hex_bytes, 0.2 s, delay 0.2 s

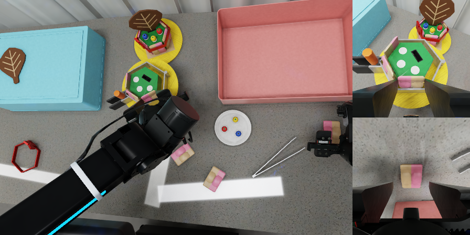R 258 687 34, 2 94 34, -100 0 7, 59. L -184 566 128, -30 72 63, 90 0 43, 39. Camera 726, -20 97 14, 98 21 0

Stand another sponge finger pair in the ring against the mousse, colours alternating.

8247FB86780080080049681B8067C67FF8037FD5D9
